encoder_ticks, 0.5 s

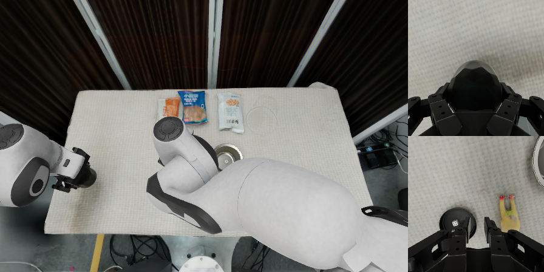R joints 20 21 22 -124 -11 143 14, 416 128 94, -1 1 -100, -16 -99 -1, 22. L joints -55 -23 91 -150 41 143 56, 361 462 102, 0 -1 -100, -99 17 0, 68. Camera 205 28 878, 41 3 -91, 10 -99 1
2273,2282,2300,633,1920,3674,2206,22,1427,1786,3080,338,2510,3679,2689,68

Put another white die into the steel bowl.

2319,2345,2315,687,1858,3669,2143,22,1427,1786,3080,338,2510,3679,2689,28
